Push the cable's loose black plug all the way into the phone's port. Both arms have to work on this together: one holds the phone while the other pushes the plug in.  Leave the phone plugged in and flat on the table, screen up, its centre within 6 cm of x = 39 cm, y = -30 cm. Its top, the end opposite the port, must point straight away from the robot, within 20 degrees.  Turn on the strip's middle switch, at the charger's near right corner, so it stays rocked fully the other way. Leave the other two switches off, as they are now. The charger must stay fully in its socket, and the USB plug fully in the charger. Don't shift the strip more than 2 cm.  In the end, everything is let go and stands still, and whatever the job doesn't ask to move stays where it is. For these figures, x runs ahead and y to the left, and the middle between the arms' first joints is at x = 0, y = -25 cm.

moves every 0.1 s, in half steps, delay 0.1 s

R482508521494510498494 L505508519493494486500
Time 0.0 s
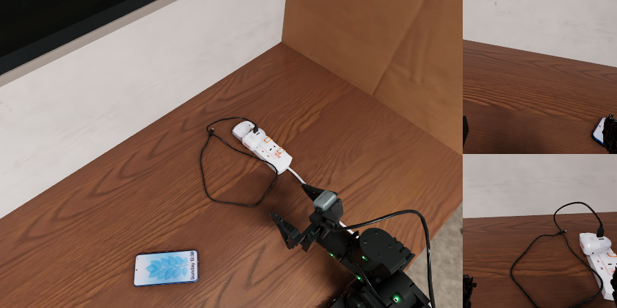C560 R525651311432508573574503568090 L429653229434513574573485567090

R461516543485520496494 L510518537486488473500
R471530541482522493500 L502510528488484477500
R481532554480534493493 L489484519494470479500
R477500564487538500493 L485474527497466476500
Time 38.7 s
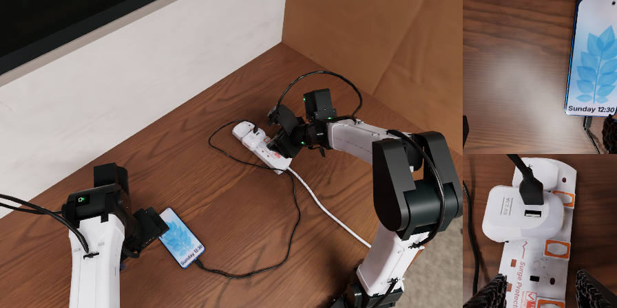C560 R526681368446576538562505579044 L444670291500600498575501566089

R517464504510500501500
R513466506512500502500
R513468506509500502500
R512468507509500502500
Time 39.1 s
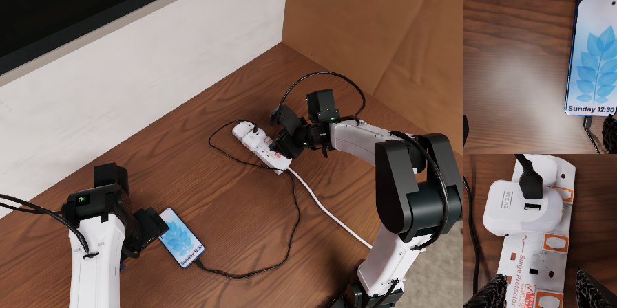C560 R527681367447576537562505579044 L444670291500600498575501566089

R512466510512500502500
R508470509509500502500
R505480507506498502500
R502492504
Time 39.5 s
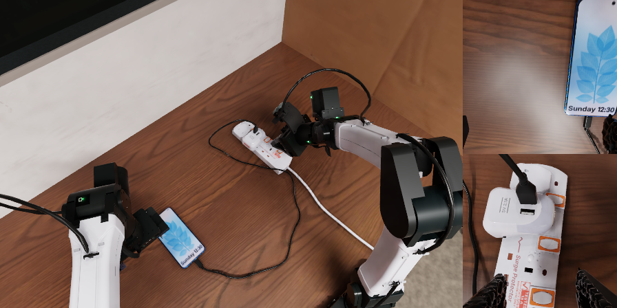C560 R528677368446574541562502579044 L444670291500600498575501566089

R500498503
hold
hold
hold
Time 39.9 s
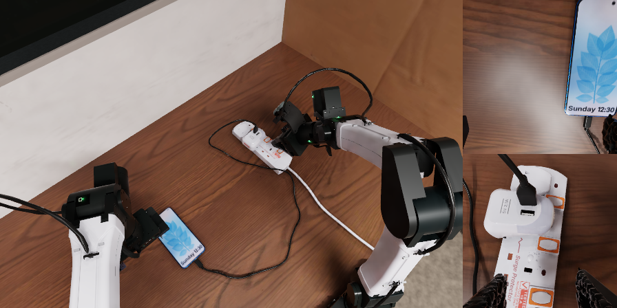C560 R529677368445573540561502579044 L444670291500600498575501566089

hold
hold
hold
hold
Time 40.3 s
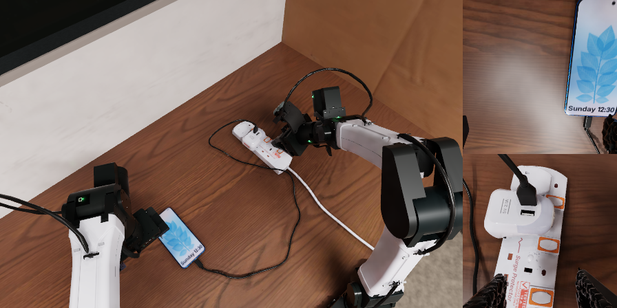C560 R529677368445573540561502579044 L444670291500600498575501566089

hold
hold
hold
hold
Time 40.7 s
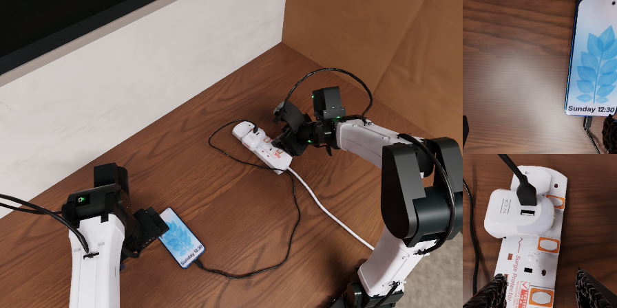C560 R529677368445573540561502579044 L444670291500600498575501566089

hold
hold
hold
hold
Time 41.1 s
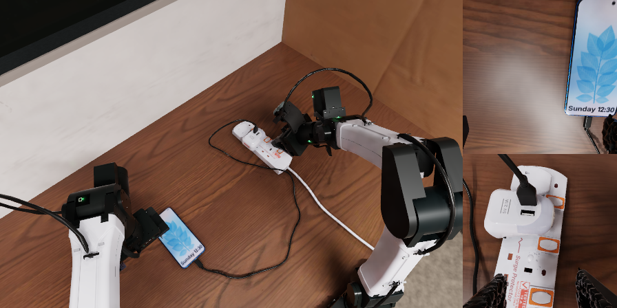C560 R529677368445573540561502579044 L444670291500600498575501566089

done
